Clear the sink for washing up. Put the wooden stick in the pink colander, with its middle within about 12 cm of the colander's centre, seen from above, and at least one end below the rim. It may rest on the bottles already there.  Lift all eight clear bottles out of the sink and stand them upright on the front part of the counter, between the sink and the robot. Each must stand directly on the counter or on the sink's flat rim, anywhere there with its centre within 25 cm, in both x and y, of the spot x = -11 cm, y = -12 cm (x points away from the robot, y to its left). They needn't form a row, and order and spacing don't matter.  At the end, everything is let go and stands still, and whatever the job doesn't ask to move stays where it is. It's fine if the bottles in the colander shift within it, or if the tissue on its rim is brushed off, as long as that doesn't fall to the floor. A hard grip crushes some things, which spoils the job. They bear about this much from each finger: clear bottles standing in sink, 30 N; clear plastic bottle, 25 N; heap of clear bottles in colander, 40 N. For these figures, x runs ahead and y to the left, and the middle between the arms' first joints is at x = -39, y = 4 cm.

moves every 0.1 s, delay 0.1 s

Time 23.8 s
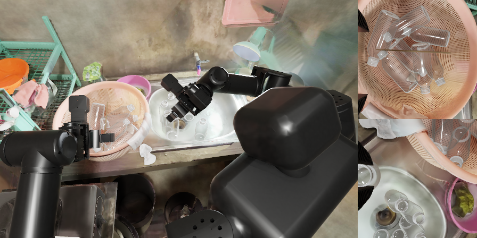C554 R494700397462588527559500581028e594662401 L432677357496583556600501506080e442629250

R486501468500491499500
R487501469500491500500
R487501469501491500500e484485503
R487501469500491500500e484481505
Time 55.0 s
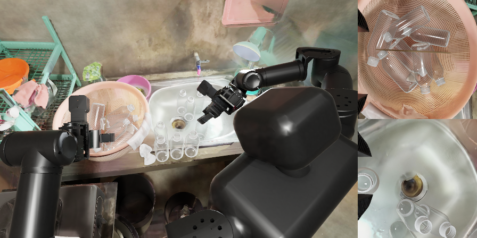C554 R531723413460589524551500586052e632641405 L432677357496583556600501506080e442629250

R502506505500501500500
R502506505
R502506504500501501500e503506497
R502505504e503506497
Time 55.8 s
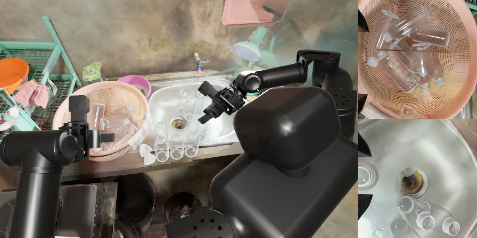C554 R532726416460588524552500586052e633643404 L432677357496583556600501506080e442629250

hold
R501512501501501500494
R502524500501501500494
R503524496499500499493
R502517498499500499495
R500509500500500500488
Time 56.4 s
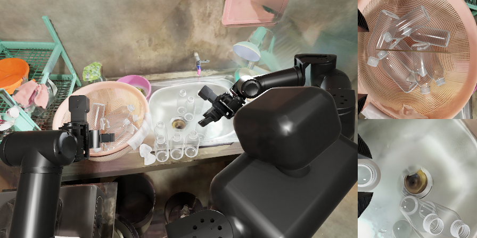C554 R533734416460588525552499585045e633645403 L432677357496583556600501506080e442629250

R500506499500500500489
R499503500500500500488
R499502499499500500488
R500499499499500500488
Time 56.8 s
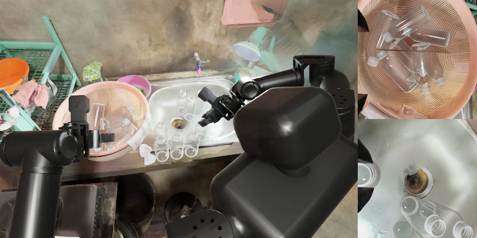C554 R533735416460588525552499585032e632646403 L432677357496583556600501506080e442629250

R500497500500500500491
R500478500500498500493
R499459500500496500494
R496449503501494501494
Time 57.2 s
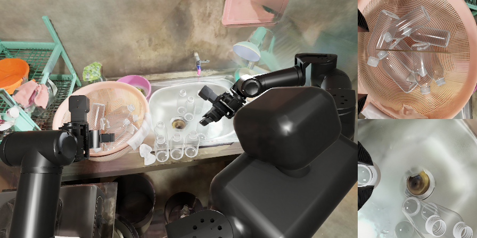C554 R533728415460589523550500587028e634643404 L432677357496583556600501506080e442629250

R497450502501492501504
R497450502501492502500e506487500
R497450502501493502500e504489500
R497459501501495501500
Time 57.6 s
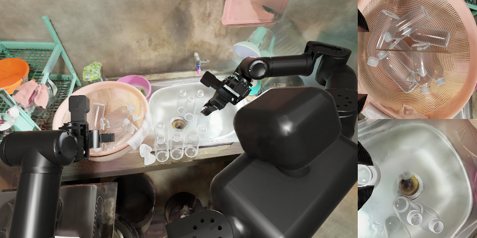C554 R533710415458589519541500591028e636637404 L432677357496583556600501506080e442629250

R497467502501496501500
R498483502
R499494503
hold
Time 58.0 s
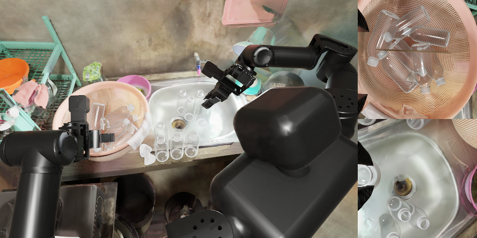C554 R533700415456588518537500593028e636634404 L432677357496583556600501506080e442629250

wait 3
R501500485
R501501470
R501502466
R502502466
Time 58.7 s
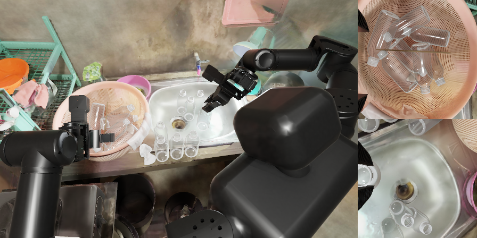C554 R533700407456588518537500593028e637634404 L432677357496583556600501506080e442629250

R502501464
R502502466
R502501466
R502501463
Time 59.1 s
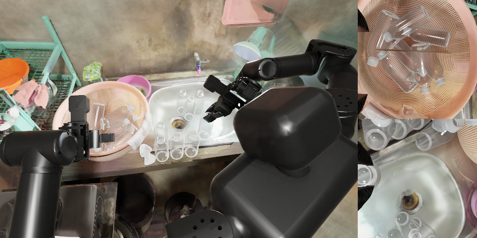C554 R533700395456588519538499593028e637636404 L432677357496583556600501506080e442629250

R501502465
R501507469
R502512471
R502512480e496515499
